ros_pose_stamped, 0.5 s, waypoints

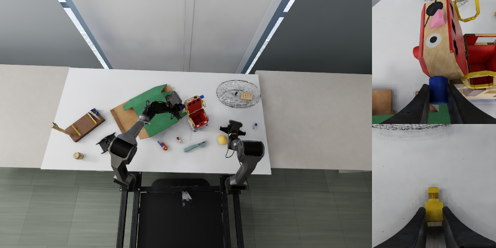R 377 -333 14, 76 -17 -63, -20 -98 1, 17. L 431 15 164, 38 -63 -68, -86 -51 -1, 20. Camera 0 0 1108, 32 -2 -95, 3 -100 3
right_pose: {position: {x: 0.3770, y: -0.3335, z: 0.0136}, orientation: {x: 0.899, y: -0.090, z: 0.427, w: 0.049}}
right_gripper: {position: 0.0170}
left_pose: {position: {x: 0.4308, y: 0.0146, z: 0.1635}, orientation: {x: 0.796, y: -0.456, z: 0.349, w: 0.193}}
left_gripper: {position: 0.0198}

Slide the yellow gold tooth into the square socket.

right_pose: {position: {x: 0.3743, y: -0.3067, z: 0.0609}, orientation: {x: 0.907, y: -0.053, z: 0.416, w: 0.023}}
right_gripper: {position: 0.0030}
left_pose: {position: {x: 0.4309, y: 0.0146, z: 0.1636}, orientation: {x: 0.796, y: -0.456, z: 0.349, w: 0.193}}
left_gripper: {position: 0.0000}
